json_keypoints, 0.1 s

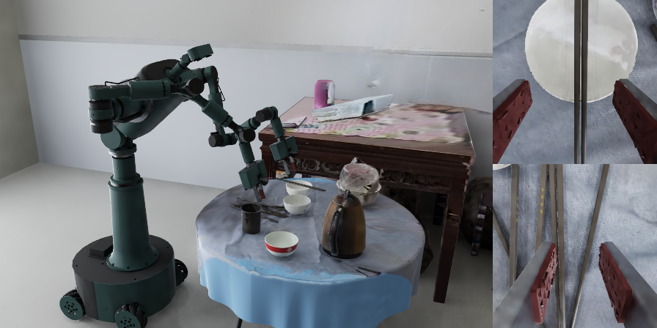R 449 12 82, 31 -2 -95, -13 -99 -2, 27. L 511 266 124, 37 -10 -92, -26 -97 0, 51. Camera 1004 -1677 880, -32 88 -34, 94 34 0
{"right": {"points": [411.0, 14.3, 195.7, 451.6, 34.7, 82.3, 445.5, -11.4, 81.3]}, "left": {"points": [466.4, 277.3, 234.4, 502.0, 231.6, 123.5, 520.2, 299.9, 123.8]}}

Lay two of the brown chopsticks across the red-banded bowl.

{"right": {"points": [393.7, 36.5, 196.5, 436.9, 54.8, 83.7, 431.6, 8.6, 83.7]}, "left": {"points": [466.4, 277.2, 234.5, 501.8, 231.3, 123.6, 520.2, 300.1, 123.8]}}
